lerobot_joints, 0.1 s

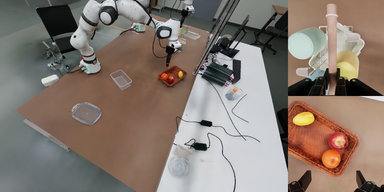R joints 23 38 1 -78 -13 120 21, 702 -273 198, 15 -12 -98, 15 -98 14, 88. L joints -16 14 0 -99 1 115 -22, 610 379 279, 0 0 -100, 12 -99 0, 16. Camera 852 -1168 868, -22 55 -81, 89 45 7
{"right_j1.pos": 22.6, "right_j2.pos": 37.7, "right_j3.pos": 0.9, "right_j4.pos": -77.8, "right_j5.pos": -12.7, "right_j6.pos": 120.1, "right_j7.pos": 20.7, "right_grip.pos": 99, "left_j1.pos": -16.4, "left_j2.pos": 14.0, "left_j3.pos": 0.0, "left_j4.pos": -99.2, "left_j5.pos": 0.7, "left_j6.pos": 114.5, "left_j7.pos": -22.5, "left_grip.pos": 18}

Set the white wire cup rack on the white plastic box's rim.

{"right_j1.pos": 22.6, "right_j2.pos": 37.7, "right_j3.pos": 0.9, "right_j4.pos": -77.8, "right_j5.pos": -12.7, "right_j6.pos": 120.1, "right_j7.pos": 20.7, "right_grip.pos": 100, "left_j1.pos": -16.4, "left_j2.pos": 14.4, "left_j3.pos": -0.1, "left_j4.pos": -98.9, "left_j5.pos": 0.8, "left_j6.pos": 114.6, "left_j7.pos": -22.2, "left_grip.pos": 40}
